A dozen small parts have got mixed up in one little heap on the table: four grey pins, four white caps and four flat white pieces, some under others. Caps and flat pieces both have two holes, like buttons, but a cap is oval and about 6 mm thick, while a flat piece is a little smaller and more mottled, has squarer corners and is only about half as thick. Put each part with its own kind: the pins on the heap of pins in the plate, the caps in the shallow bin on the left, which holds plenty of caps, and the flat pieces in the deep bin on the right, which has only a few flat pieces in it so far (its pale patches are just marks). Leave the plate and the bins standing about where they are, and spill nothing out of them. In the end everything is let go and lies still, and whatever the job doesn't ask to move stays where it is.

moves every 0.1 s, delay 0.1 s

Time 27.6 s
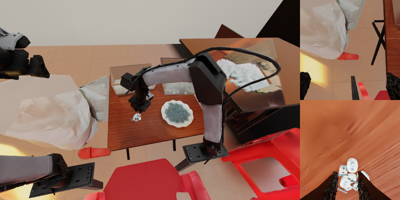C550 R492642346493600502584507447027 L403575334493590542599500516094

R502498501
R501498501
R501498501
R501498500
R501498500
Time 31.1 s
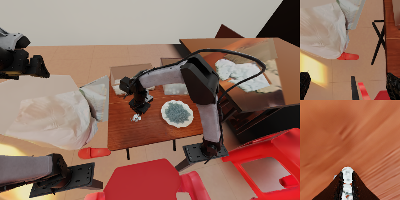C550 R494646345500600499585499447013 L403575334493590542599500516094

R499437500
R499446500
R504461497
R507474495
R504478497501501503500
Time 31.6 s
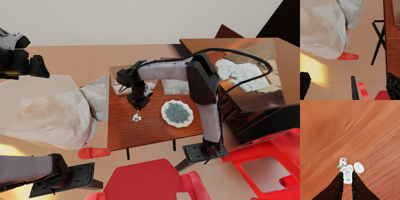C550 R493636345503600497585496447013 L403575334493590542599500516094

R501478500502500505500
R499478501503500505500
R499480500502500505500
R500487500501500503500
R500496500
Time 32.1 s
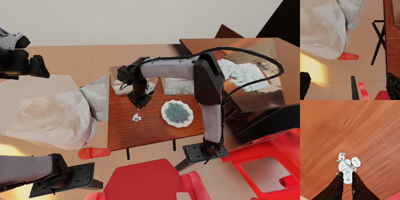C550 R493631345500600499585500447013 L403575334493590542599500516094

hold
R500502500
R500502500
R499502500
R499502500
R499502499
R499502500
R499502500
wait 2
R499490519500495500500
R498478539501489501500
R497467556504484503500
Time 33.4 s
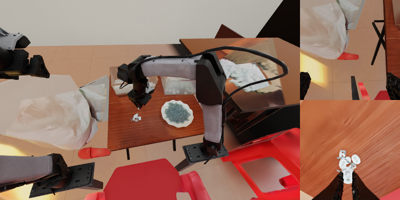C550 R492628347498600499586501449013 L403575334493590542599500516094

R501467562505481504500
R506473553507479502500
R504477548508478502500
R503484542509477502500
R501488542511477502500
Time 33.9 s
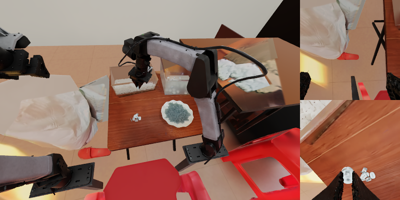C550 R490612371486599509593517469013 L403575334493590542599500516094

R500495542511477501500
R497498546513478501500
R494502549514478501500
R494504551515478501500
R492508554516479502500
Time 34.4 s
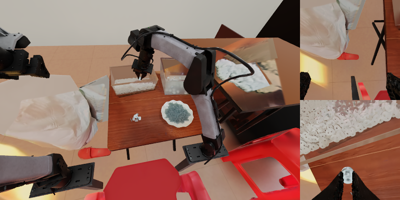C550 R491610384481597515598520494013 L403575334493590542599500516094

R491511555517479502500
R490519553516479501500
R488523551516479500500
R487528547515480499500
R488529545514481499500
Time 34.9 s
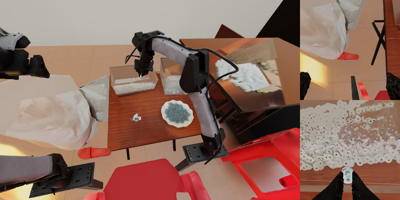C550 R491618396479596521597518516013 L403575334493590542599500516094

R489530540511486500500
R491529535509491500500
R491523530508495501500
R491518525507497502500
R492513522507498503500
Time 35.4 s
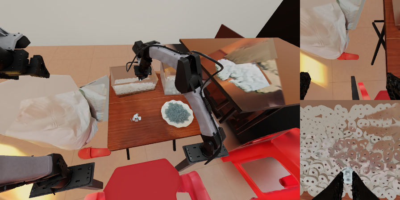C550 R490630403480596521595514529013 L403575334493590542599500516094

R493513521506499503500
R494514518505499502500
R496518516504500501500
R497520514503500501500
R497519514503500501500
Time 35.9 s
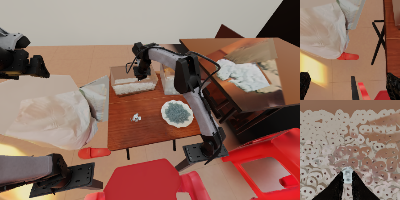C550 R489633405478595523594514531013 L403575334493590542599500516094

R498519513503500501500
R498519513503500501500
R498517512503500501514
R498514512503500501508
R498513513503500501500
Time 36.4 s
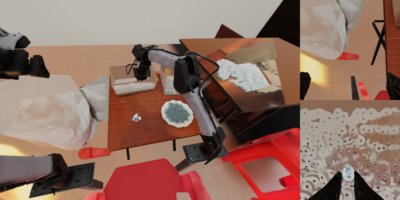C550 R489635405479595523594514530021 L403575334493590542599500516094

R498512512503500501500
R498512512503500501500
R498511512503500501500
R499510510
R500507507
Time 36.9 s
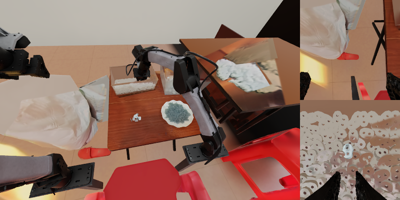C550 R488638407478595524594514530021 L403575334493590542599500516094

R499502505
R499499502
hold
hold
hold
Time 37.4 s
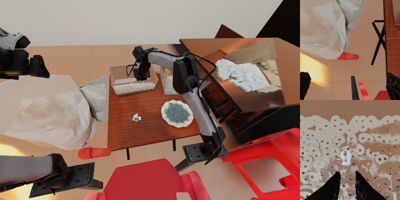C550 R488639408477594525594515531021 L403575334493590542599500516094

hold
R499478490
R498457480500500500500
R497436471500499501500
R495414466502499503500
R493419472504499504500
R492424468503499504500
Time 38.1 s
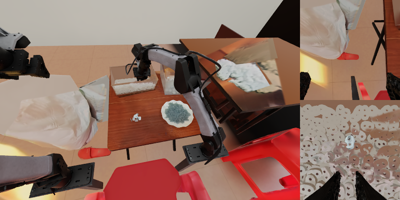C550 R488627402477595523593514534021 L403575334493590542599500516094

R495437461500499502500
R496453453496499499500
R495461448495498498500
R495466447494499497500
R498470446493499496500
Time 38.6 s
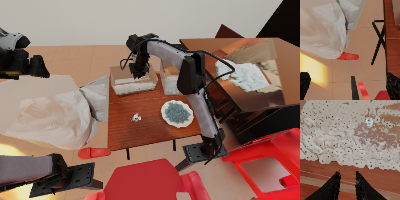C550 R484617388478596519591514539021 L403575334493590542599500516094

R501475446492500495500
R503477445492500494500
R503478445493500494500
R504478444493499494500
R504481444494499494500
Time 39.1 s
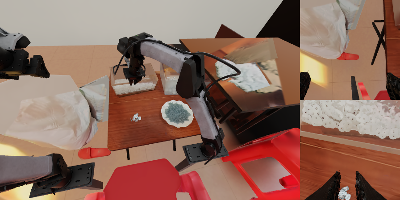C550 R480616371485598509590510543021 L403575334493590542599500516094

R505483446494500494500
R505490448495500495490
R505495451496500495490
R505501454497500495495
R500503460498500497500
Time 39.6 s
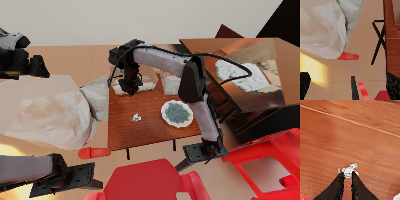C550 R481621352495600500588505548012 L403575334493590542599500516094

R497506465
R496507468501501501500
R495509470502502504500
R493508475503503506500
R493500483504503507500
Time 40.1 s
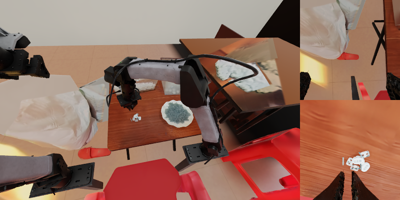C550 R482633339501600497586501551012 L403575334493590542599500516094

R491498490504504507500
R491497493503504507500
R494499493503504506500
R496494493502503505500
R496492494502503504500
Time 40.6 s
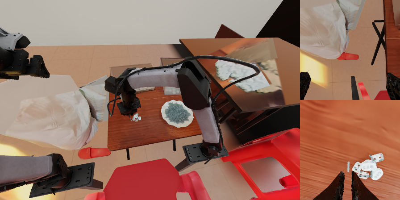C550 R481640336499600498587502550012 L403575334493590542599500516094

R495489495502503504500
R496491494502503504500
R498492494501502503500
R499492494501502502500
R498492495501502502500
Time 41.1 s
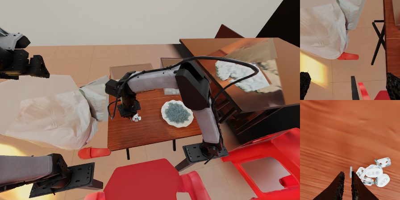C550 R480643336497600499587504550012 L403575334493590542599500516094

R499492495501502502500
R500493494
R500493494
R500492494
R500491494
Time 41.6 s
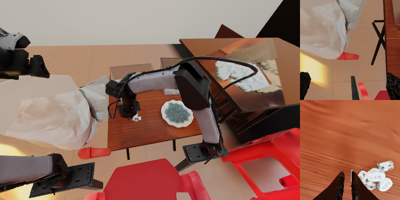C550 R479644336495600500587504550012 L403575334493590542599500516094

R501490494
R501489494
R501489494
R501489495
R502489497
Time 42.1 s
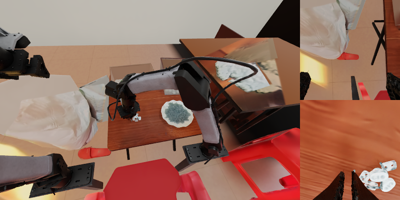C550 R479644335495600500587505549012 L403575334493590542599500516094

R503491499
R504495499
R504499498
R504502499
R503502499
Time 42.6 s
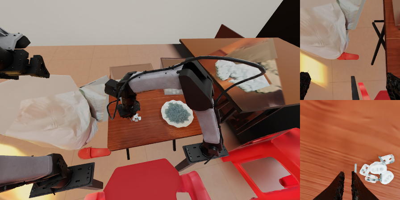C550 R479641335494600500588505548012 L403575334493590542599500516094

R501502500
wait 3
R501507500499500498500
R503512499499500497500
R504517499498500496500
R505522498498500494500
R506526498497500494500
R507528497497500493500
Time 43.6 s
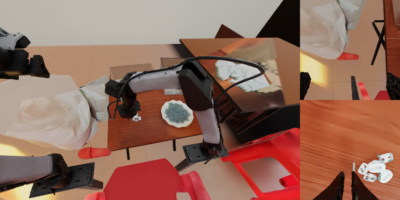C550 R480643334496600499588504548012 L403575334493590542599500516094

R506525497497500494500
R505522498497500495500
R504519498498500495500
R504517498498500496500
R503515499498500496500
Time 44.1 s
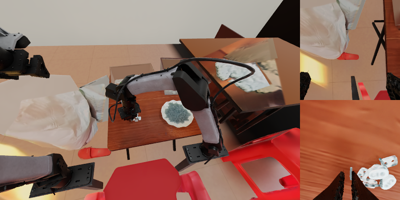C550 R481646334499600498588501548012 L403575334493590542599500516094

R503514499498500497500
R503514499498500497500
R503513499498500497500
R502511499499500497495
R502511499499500498495
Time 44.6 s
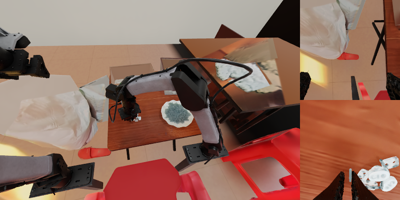C550 R481647334500600498588501548010 L403575334493590542599500516094

R502511499499500498495
R503510500499500497495
R503510500
R504510500499500497500
R504510500
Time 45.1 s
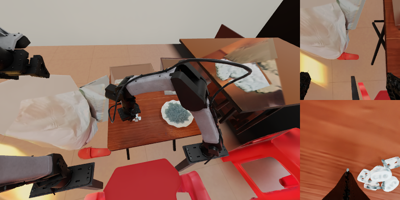C550 R481647334500600497588501548001 L403575334493590542599500516094

R504510500
R502493500500500499507
R501476501500500500500
R501455501
R499434502
R497441503502500503500
R501457501501500503500
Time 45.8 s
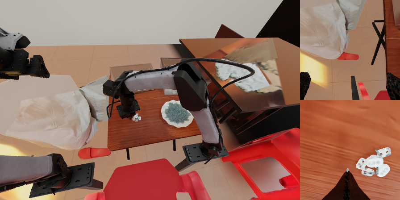C550 R479637334502600497588500548001 L403575334493590542599500516094

R505472499
R502475500502500503500
R498475501502500505500
R497475502503500505500
R496477503503500505500
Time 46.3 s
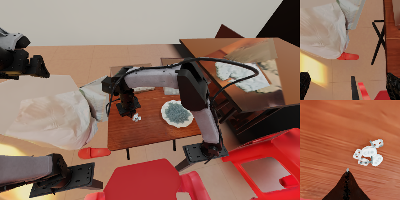C550 R482635333504600496588499548001 L403575334493590542599500516094

R496482503502500505500
R497490503501500503500
R499498501
R499502501
R499503500
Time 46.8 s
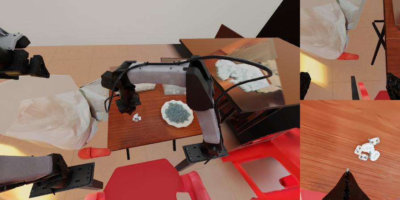C550 R481629334500600498588501548001 L403575334493590542599500516094

R499503501
R500503500
R500503500
R500503500
R500503500
R500503500
R500503500
R512497503500505500500
R525491505500510500500
R537486507500514500500
R541479509501517501500
R540479508501518502500
R542485507501518501500
R544494505500518500500
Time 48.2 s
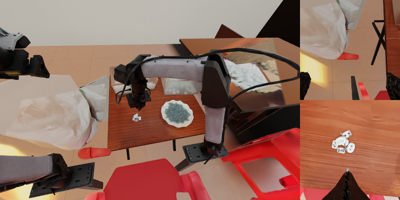C550 R494624338500600497594501533001 L403575334493590542599500516094

R544499506500518500500
R543500507501518501500
R540501508502518502500
R539501509502518503500
R538502509502518503500
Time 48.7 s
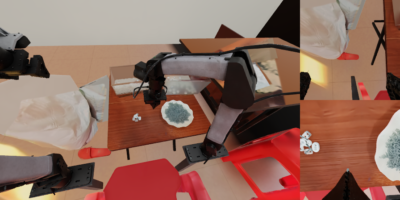C550 R515624342502600496600499509001 L403575334493590542599500516094

R539502509502517502500
R539503508502517502500
R538506508502517502500
R538509508502517502500
R531518507502511502500
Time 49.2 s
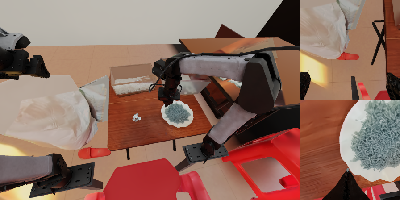C550 R532625346501600496599499486001 L403575334493590542599500516094

R524522505503506502500
R515522504503502502500
R509520505503499502500
R504517506504498503500
R503516504503497503500
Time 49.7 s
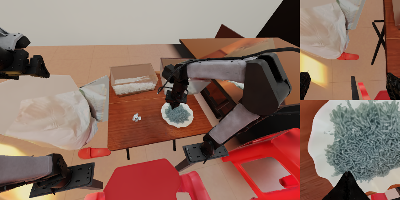C550 R539632348501600496598499478001 L403575334493590542599500516094

R503515503503497502500
R503513502502498502500
R502513502502498502500
R503513501
R502511500
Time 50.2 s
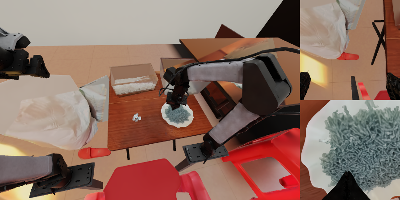C550 R541636349499600498598500479001 L403575334493590542599500516094

R501511499
R500511499
R501511498500498500523
R501509498500499500523
R501508497499499500514
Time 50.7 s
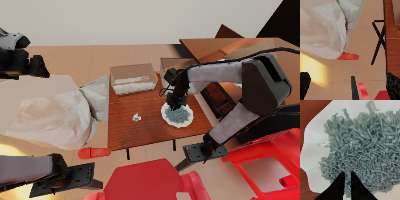C550 R541637349498600499598502479023 L403575334493590542599500516094

R501508497
R501509496
R501508496
R501507497
R500504498
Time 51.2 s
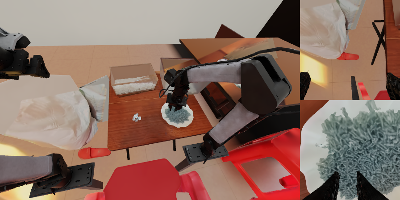C550 R541638349499600498598501479024 L403575334493590542599500516094

R499502500
hold
R491479498
R482456497
R468446496500504500500
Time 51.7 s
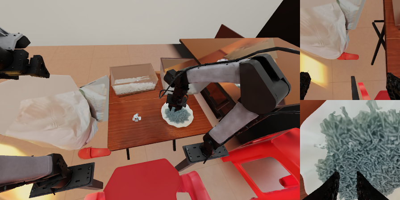C550 R540636349499600498598501481024 L403575334493590542599500516094

R458446493500508500500
R461462486498514499500
R466476483495519497500
R468483484495521496500
R465483487496522497500
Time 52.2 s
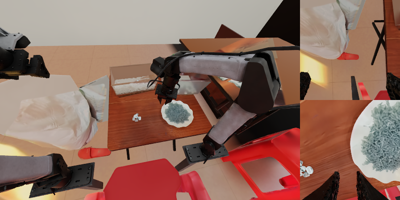C550 R523623348496600501597504475024 L403575334493590542599500516094

R462483489497522498500
R462485490498523498500
R462489489498522498500
R462492488498522498500
R462496488498522498500
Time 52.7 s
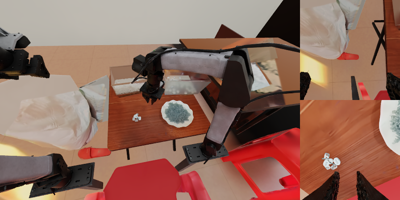C550 R504620346496600500589503455024 L403575334493590542599500516094

R462498489499522499500
R465505490499522500500
R468511490499522500500
R477522493500522501500
R481527497501521503500
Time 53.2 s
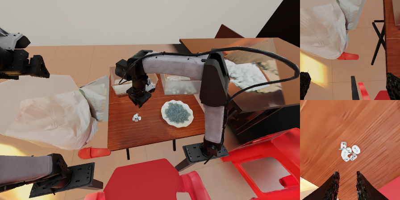C550 R491625342498600500578502437024 L403575334493590542599500516094

R487521499501516503500
R492522499501511502500
R493522499501507502500
R495522497501505502500
R495519498501504502500
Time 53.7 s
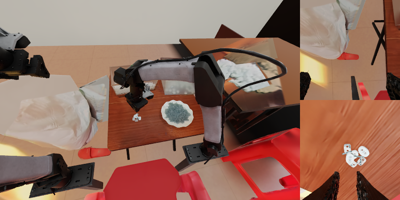C550 R489634342495600502570504429024 L403575334493590542599500516094

R494514498501503502500
R493512498500503502500
R493511497
R493511496
R493511495
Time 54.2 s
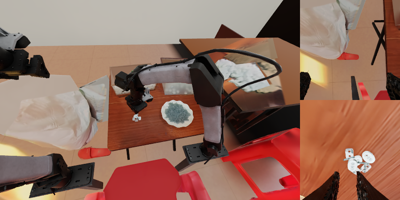C550 R488638343493600503569507428024 L403575334493590542599500516094

R495510494
R496509494
R497506494
R498505494
R499504494
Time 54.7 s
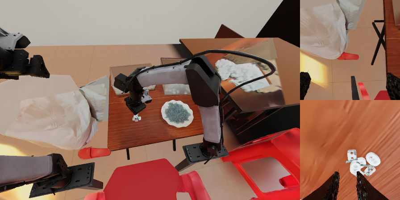C550 R487640343492600503569508428024 L403575334493590542599500516094

R499504494
R499503494
R499503494
R499502495
R500501497
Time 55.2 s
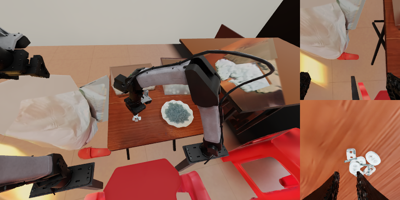C550 R486641342493600503569507428024 L403575334493590542599500516094

hold
hold
hold
R502503499500500498500
R503506499
R503508498499500497500
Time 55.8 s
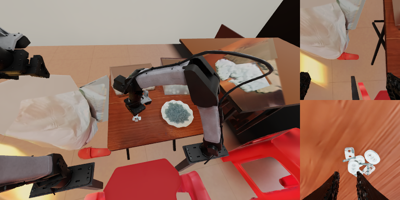C550 R486642341493600502568506427024 L403575334493590542599500516094

R503508499499499497500
R504509499499499497500
R504508499499499497500
R503505499
R502503499
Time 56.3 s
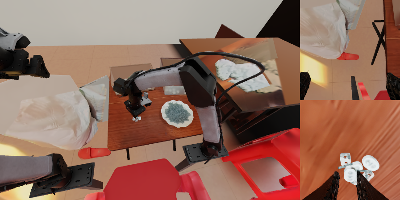C550 R487645341496600500568503426024 L403575334493590542599500516094

R502502500
R502502500
R502502500
R502502499
R502502500
R502502500
R502502500
R502502500
R502501500
hold
R501500500500500499495
R501500500500500499495
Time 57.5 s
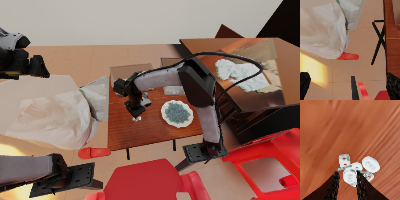C550 R487645341497600500568502426023 L403575334493590542599500516094

R501500500500500499494
R500499501500500500494
R500499501501500500494
R499499501501500500494
R499499501501500500495
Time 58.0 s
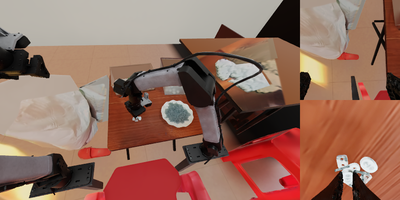C550 R488645341498600500568501426013 L403575334493590542599500516094

R499499501501500500495
R499499501501500500495
R499487501500500499507
R499475501
R499457501
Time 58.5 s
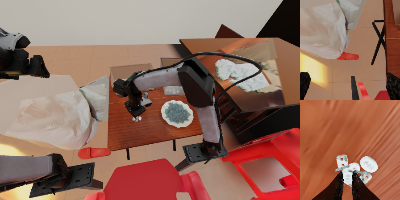C550 R487644341499600499568500427013 L403575334493590542599500516094

R501444500
R503453499
R506466498
R507477497
R504480499
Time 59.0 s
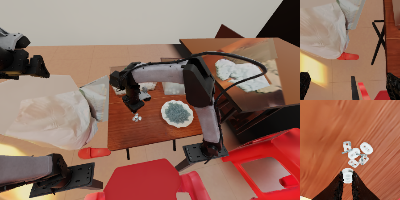C550 R487635341502600498568497427013 L403575334493590542599500516094

R501480500501500503500
R500480501502500504500
R499481502502500504500
R498484502502500504500
R498492502
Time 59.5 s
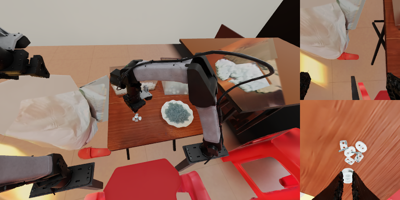C550 R487630341499600499568500427013 L403575334493590542599500516094

hold
R500503501
R500503500
R500503500
R500503500
R500503500
R500503500
R500503500
R500503500
R500503500
R498490520500493500500
R497477541501485501500
R497468557504480504500
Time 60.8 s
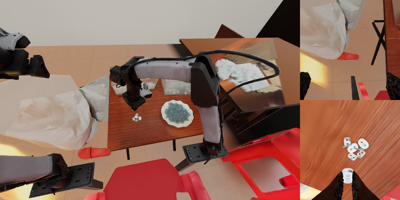C550 R485625345496600501572504431013 L403575334493590542599500516094

R504470560506477504500
R508476550507475502500
R504480544509474502500
R502487541510473502500
R501491541511473502500
